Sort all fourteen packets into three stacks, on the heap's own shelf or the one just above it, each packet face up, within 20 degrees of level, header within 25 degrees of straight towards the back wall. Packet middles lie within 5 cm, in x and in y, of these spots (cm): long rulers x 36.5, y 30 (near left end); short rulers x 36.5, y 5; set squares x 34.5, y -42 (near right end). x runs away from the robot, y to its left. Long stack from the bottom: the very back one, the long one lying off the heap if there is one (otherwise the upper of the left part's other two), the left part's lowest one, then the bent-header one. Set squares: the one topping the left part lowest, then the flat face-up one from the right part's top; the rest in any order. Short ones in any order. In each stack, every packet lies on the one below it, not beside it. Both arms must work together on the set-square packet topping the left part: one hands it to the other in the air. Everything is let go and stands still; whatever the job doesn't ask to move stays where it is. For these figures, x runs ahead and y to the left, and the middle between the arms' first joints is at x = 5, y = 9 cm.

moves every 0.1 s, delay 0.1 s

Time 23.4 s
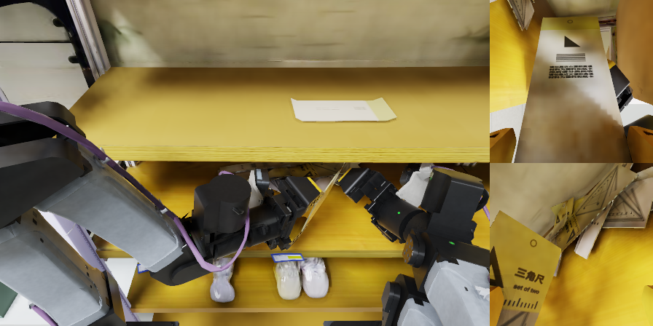C541 R555607350474538588565575487093 L528598333587514546515401502073

R493494509498523525500 L476513505474488490500
R489494506498522525500 L475519510473487492500
R488494504497522524500 L474523513473486493500
R487495502497522523500 L479525511478489497500
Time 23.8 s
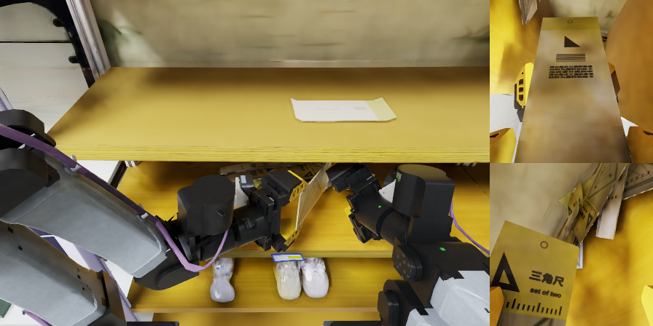C541 R545606350472538588544587477093 L523596334586511550499403524073

R490497501496522522500 L485526506484492501500
R495497502497521519500 L489523503490494504500
R500497505497521515500 L491522502493495505500
R502497506498519511500 L491522502494495506500
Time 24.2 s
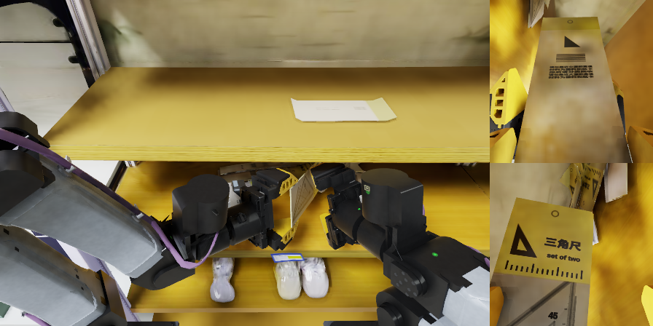C541 R535607348471540587525591467093 L521597336584512553492407535073

R501493507501516509500 L492520502495496506500
R501488508504514509500 L493517501497497505500
R501485509506512508500 L495513501498498504500
R500484510506511508500 L497509501499498503500
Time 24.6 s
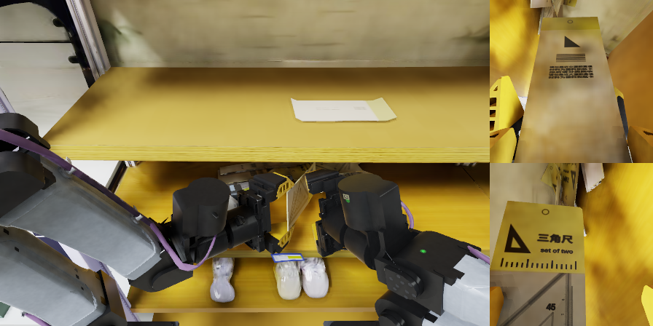C541 R532610346475545586517589458093 L519601336582516554493408538073

R500484510506510508500 L499506501
R499484509506510507500 L499504501
R499483509507509507500 L500504500
R501483510507509506500 L501504499
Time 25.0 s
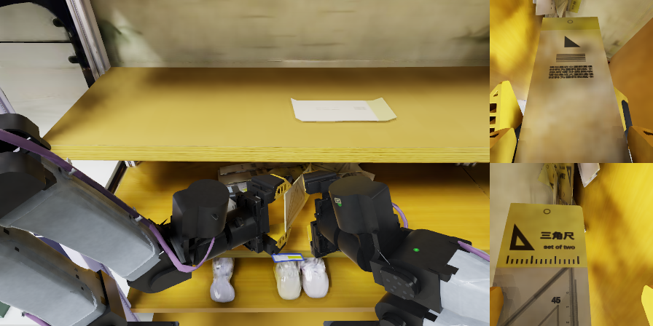C541 R530611346475545586512589456093 L519602336581518556494408538073

R504483511507509505500 L501503499
R505483510507508504500
R504483510507507503500
R504484509507506503500
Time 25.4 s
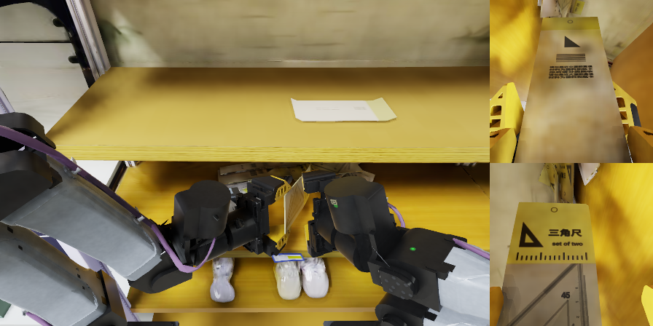C541 R530611346476545586509589456093 L518603336581519556495408539073

R504485509507506503500
R503487508506505502500
R502490506504503502500
R501494503502502501500
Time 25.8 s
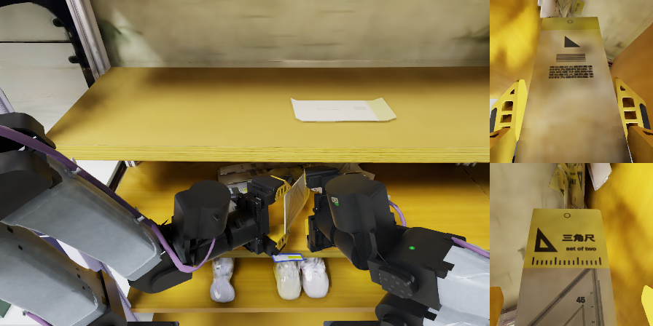C541 R530608348479541589506591460093 L518603336581519556495408539073

R501497501
hold
hold
hold
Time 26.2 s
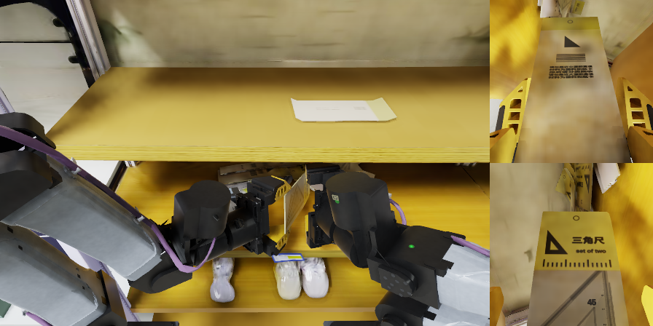C541 R531606348480539590505592461093 L518603336581519556495408539073

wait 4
R496503499499498500500
R492504499499496501500
R492504499499497501500
R493504499499497501500
R493503498499497501500
R495502499
R495502499
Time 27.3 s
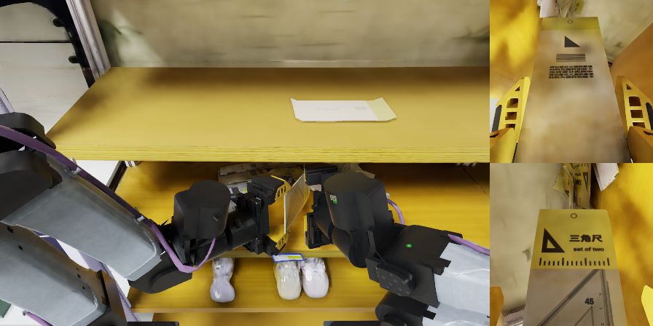C541 R530607348480539590505592461093 L518603336581519556495408539073

R493503500
R491503501
R490503501
R491501502
R492499503
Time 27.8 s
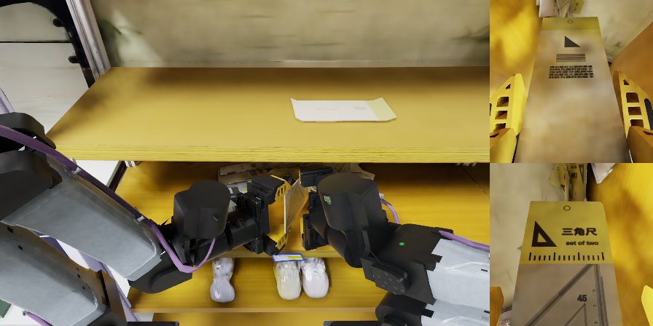C541 R528609348478541588506591459093 L518602336581519556495408539073

R493497504
R495496504
R498495504502502501500
R501494504503502501500
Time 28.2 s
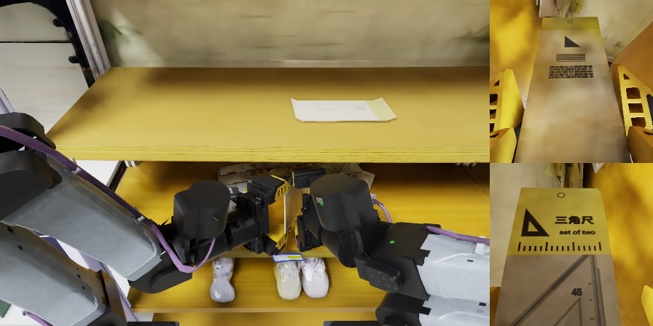C541 R525610349476542588507591458093 L518602336581519556495408538073

R502495503502502501500
R503496502
R503497502
R503498502
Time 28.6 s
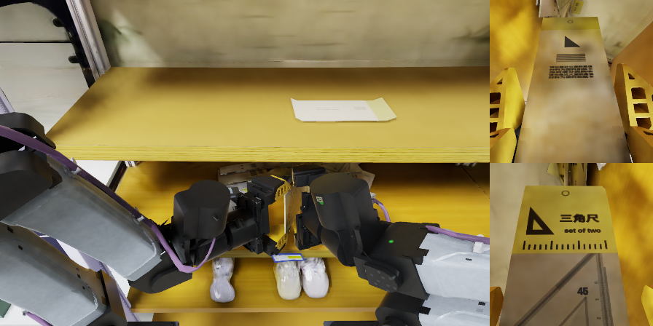C541 R525609349476541588506591459093 L518602336581519556495408538073

R502499501
R501498501
hold
hold
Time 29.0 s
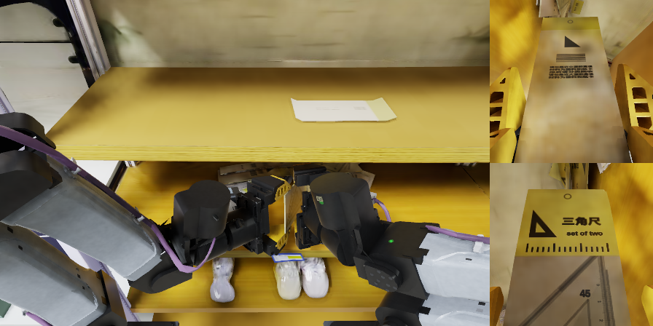C541 R525608349477540589506591460093 L518602336581519556495408538073

hold
R500500500500500500472
R500500500500500500472
R500500500500500500485
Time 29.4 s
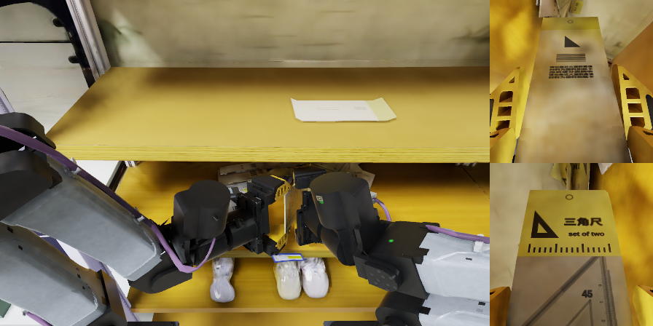C541 R525608349477540589505592460077 L518603336581519556495408538073

R500501499500500500492
R500501499500500500493
R501501500500500500493
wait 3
R500502499
hold
R500502499
R500502499
R500502500
hold
L500499500500500500520
L500499500500500500520
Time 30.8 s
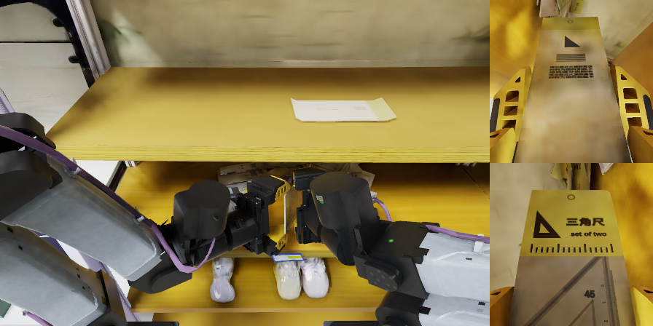C541 R525608349477540589505592460074 L518603336581519556495408539076

L500499500500500500513
R501502499
R501502499
R501503499
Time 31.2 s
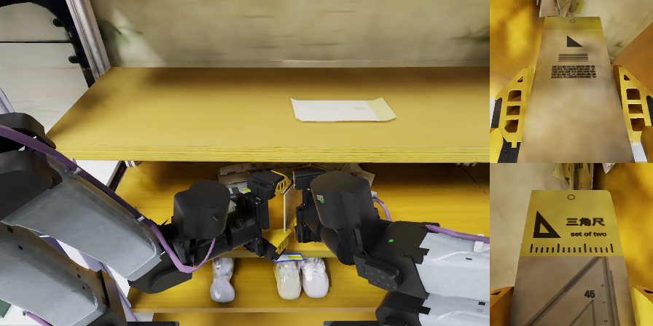C541 R525608350477539589505592461074 L518603336581519556495408539092

R501504499
R501503499
R505501497 L491502504
R509499496 L482504507
R519494497502499491490 L489506508505501506500
R527487500504497483490 L502505505510503512500
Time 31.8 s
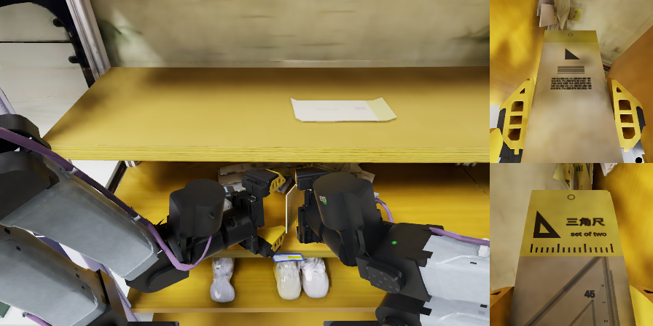C541 R527607349478538590503592462074 L515603339579519558495408538092

R533495501503495475490 L516504503515505516500
R533503501502493470490 L520504507517503520500
R531512500500491468490 L521507508518502522500
R529519499499490467490 L519511510518500524500
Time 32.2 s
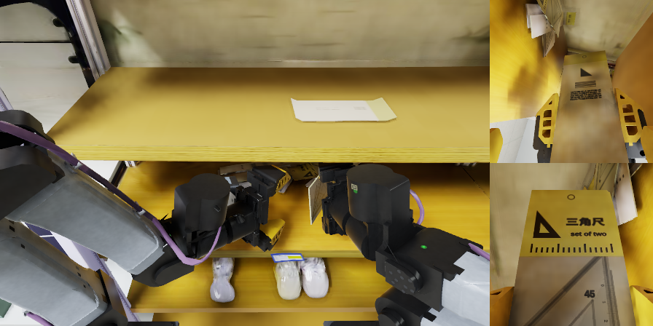C541 R540602352488533594517594469073 L518602341578520559507403524092

R528523499497489467490 L517513511518499525500
R526519499498488468490 L517513511518498525500
R524511500499488470490 L516512510518498525500
R522506500500487470490 L516511510518498526500
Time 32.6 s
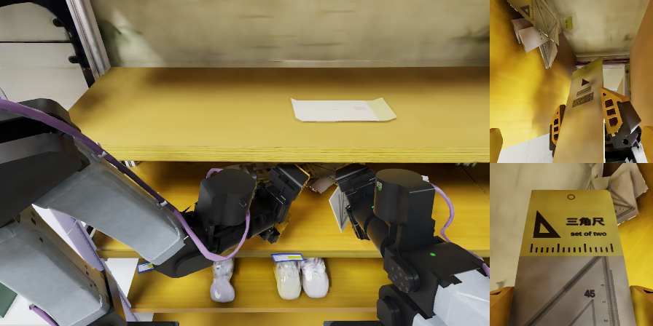C541 R553607353499536593540585467073 L523602343575523562524403507092

R521502501499486470490 L515512510518498526500
R521499502500486469490 L515513510518498527500
R520497503500486470490 L514515509518498527500
R518495505500486470490 L514515509517498528500
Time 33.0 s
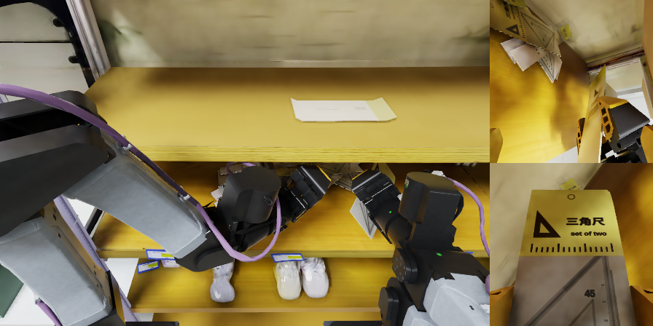C541 R565610352509539592562570464073 L529602346569525568543410489092

R519494505500486470490 L514515510517498528500
R521493506500486470490 L515515511517497528500
R524492505501486470490 L514518511517497528500
R525491505501486469490 L514519510516498528500
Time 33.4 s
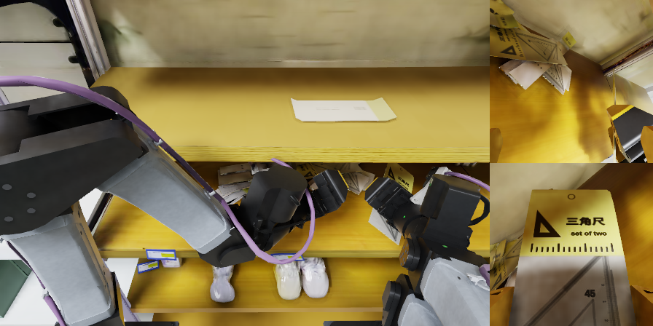C541 R577614351516543589580547463073 L535603349562527574564428473092

R523490505501485471490 L513519510516498528500
R521489506501485472490 L513518510515498528500
R520491510499485474490 L513520510515498529500
R520492514499485476490 L513522511514498529500
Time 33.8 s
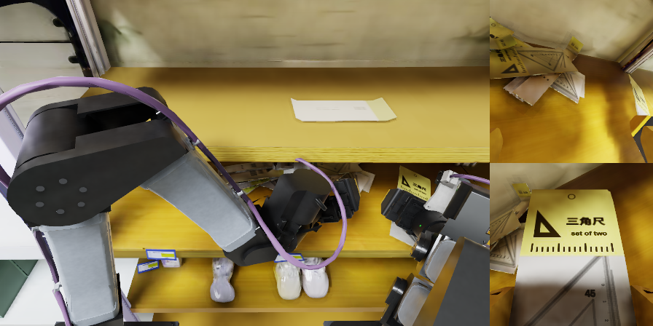C541 R587618349521547586590526464073 L539606352555528579578449464092

R518491519498486480490 L513526515513498530500
R519489522500487482490 L514530518512498531500
R516488524501488484490 L513535523510498530500
R514492523500490487490 L510539527507498528500
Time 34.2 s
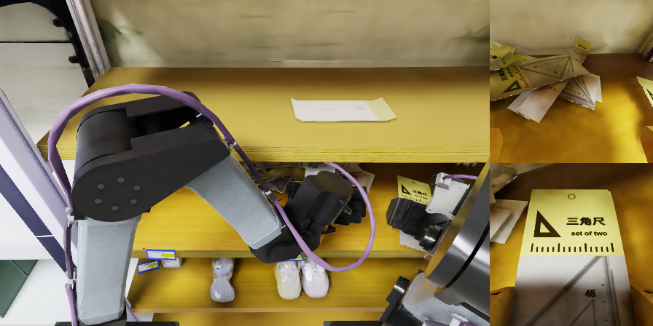C541 R592624351519554582595512470073 L545610357547529583588474459092

R510492520500491490490 L505538526504498524500
R509491517501493492490 L499535526502498520500
R507489514503495493490 L496530522500498515500
R505489511503496495490 L496527518499499512500
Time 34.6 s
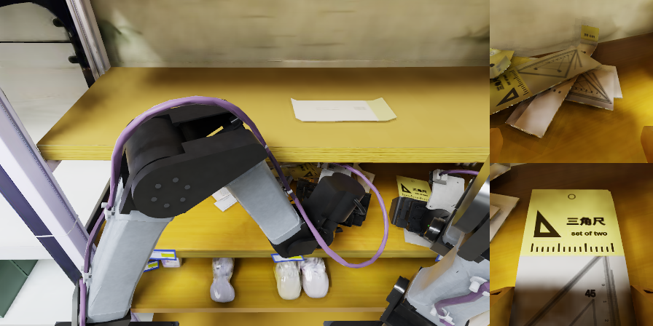C541 R595626353518556581597505475073 L548616364542532585591494458092

R503494510501496496490 L498524511498499509500
R503499510499496497490 L498521507498500507500
R503503510498497497490 L499519504497500506500
R503503510498497497490 L499518503497500505500
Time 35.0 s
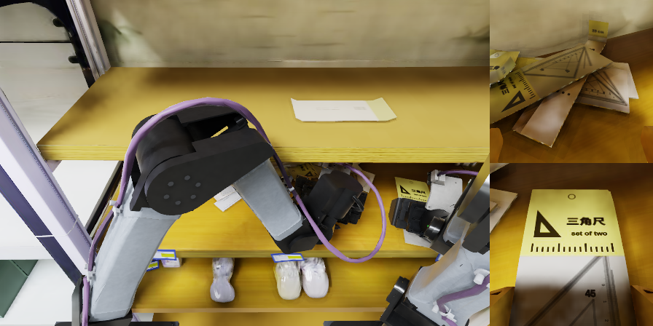C541 R595628354517558580597504476073 L548618366539533586591499459092

R504500510499497497490 L499518503497500505500
R505497510501497496490 L499518503497500504500
R505496510502497496490 L498516503497500504500
R504497510503497497490 L498511502498500503500
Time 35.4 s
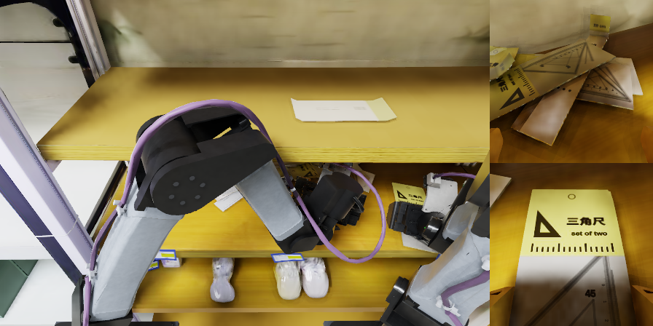C541 R595631354517561578597504476073 L547621367538535586591501459092

R503499509502497497490 L501504500
R502501508502497498490 L502500499
R500503506501497499490 L502499499
R499502505
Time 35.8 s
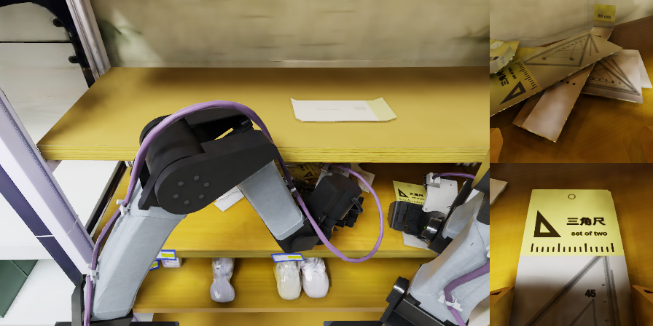C541 R596631355518559579597501476073 L547623367537537585591502459092

R498502503
R497502502
R497502502
R497502503
R497502502
R497502502
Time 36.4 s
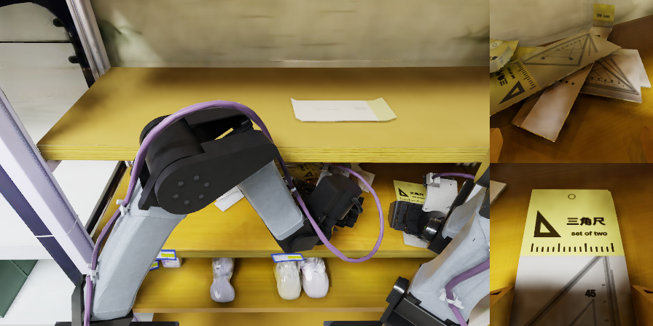C541 R596631356519558579597501477073 L547623367537537585591502459092

R497502502
R497502502
R497502501
R496502500
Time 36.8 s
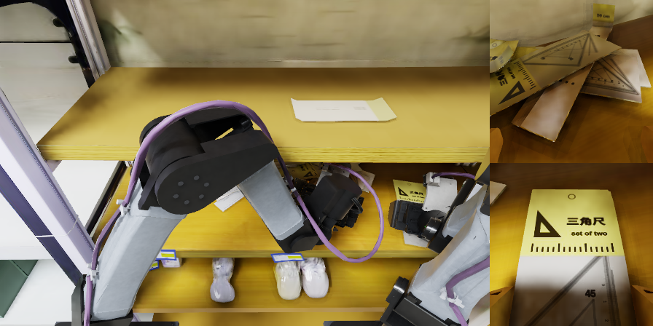C541 R596631356518558580597500477073 L547623367537537585591502459092

R496502499
R497502499
R497502499
R497502499
R497502499
R498502499
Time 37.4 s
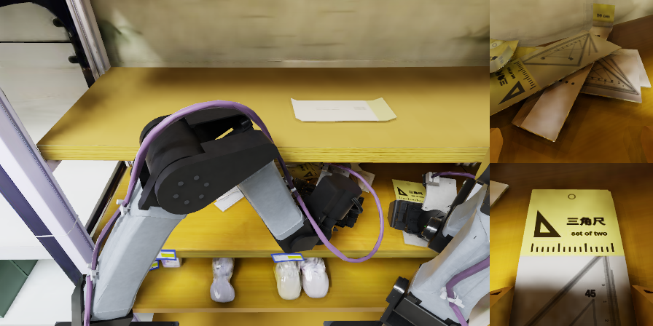C541 R596631356517558580598500479073 L547623367537537585591502459092

R498502499
R498502499
R498502499
R498502499
R498502499
R498502499
R499501499
R499499499 L502500507
R499497499 L505500515500498499500
R500496499 L507503520500497499500
R500497499 L505509524499496500500
R501497500501501500514 L499516517499497502500
R502497500501501499512 L497519509498498503500
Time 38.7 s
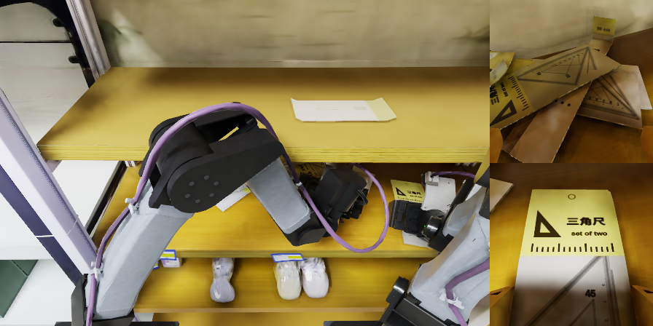C541 R595631356516559580598501480075 L550622373537534587592500461092

R502490500503502499508 L496518504499499503500
R505485499504503498500 L497514503
R505479498507503497500 L498511503
R506474500509503496500 L499509504
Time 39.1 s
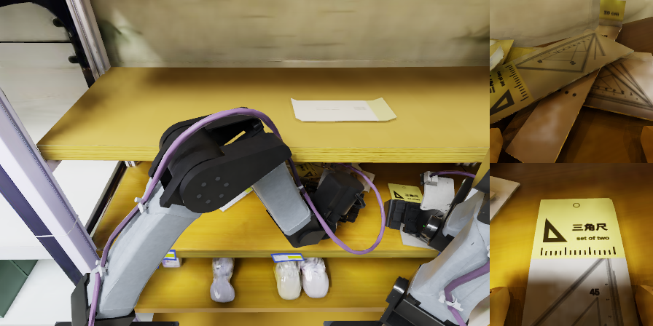C541 R594630356514559580598503481085 L550627373535537586592502462092

R507471501511503495500 L499505504
R508472502511503494500 L500502504
R509474501511503494500 L501498505501499497500
R510479501509503495500 L500498504
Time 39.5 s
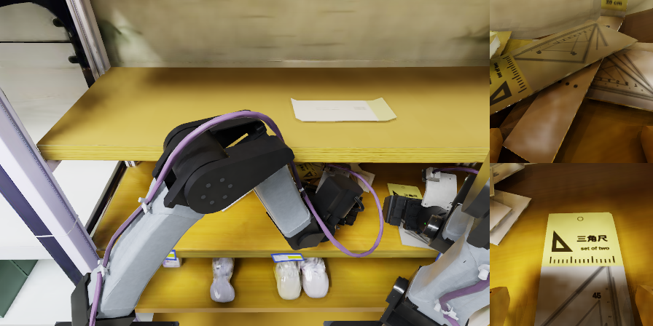C541 R592626356513555583598504482085 L549629373534538586592503462092

R511478501509503494500 L500499504
R511476501510503494500 L500499504
R511474501511504493500 L500499504
R511474501511504493500 L500499504
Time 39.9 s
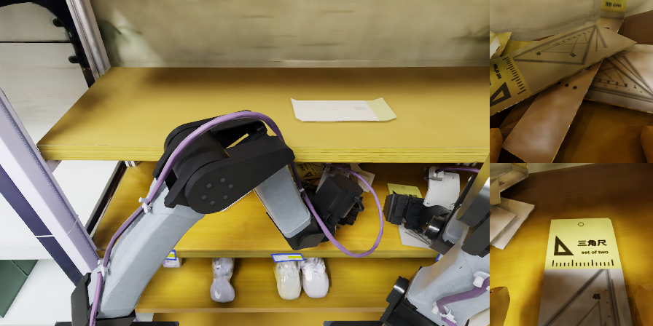C541 R592624356513552584598505482085 L550629373535537586592502462092

R511477501510503493500 L499499503
R512478502509503493500
R512480503508503493500
R512480503508503493500
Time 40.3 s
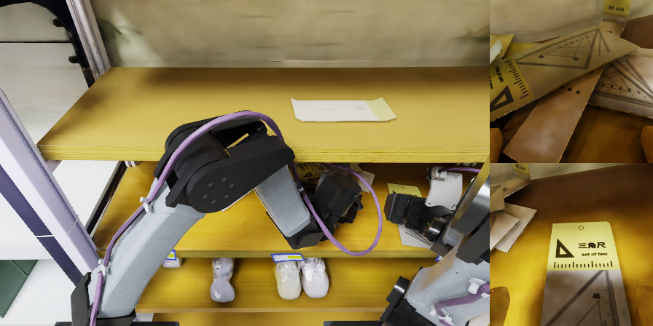C541 R592623355513551585598506482085 L549629374534536587593502463092

R512480503508504493500
R512480503508504493500
R511482503507503493500
R510485503506503493500
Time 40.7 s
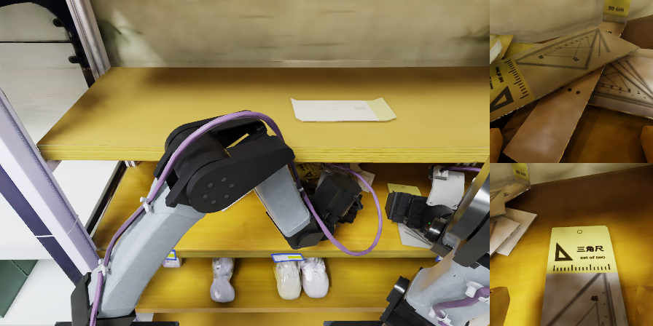C541 R593621355514548586598506481084 L549629374534536587593502463092

R508489503504502495500
R506492502503501496500
R505495501502501497500
R503497501
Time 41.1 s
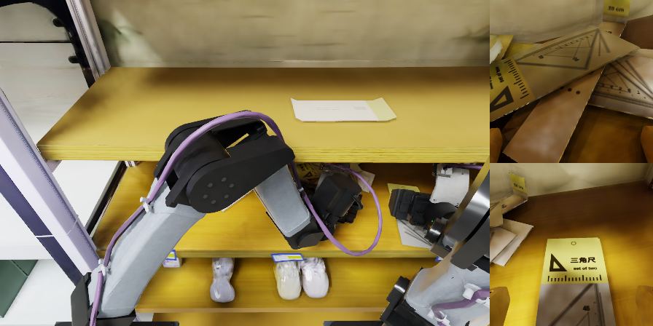C541 R595618356517544588598503480084 L549629374534536587593501463092

hold
hold
R500502499
R500503499
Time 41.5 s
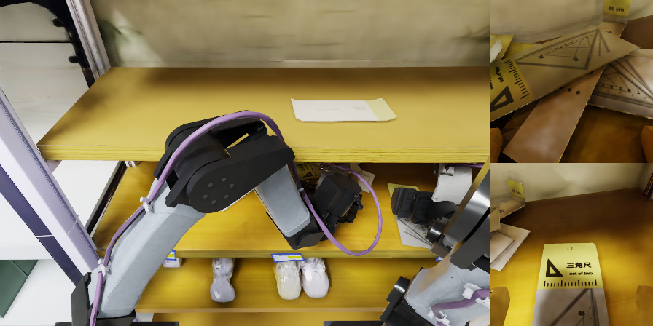C541 R595617356518543589598501480084 L549629374534536587593501463092

R499502499
R499502499
R499502499
R499502499
R499502500
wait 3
L500500500500500500460
L500500500500500500460
L500500500500500500460
L500500500500500500472
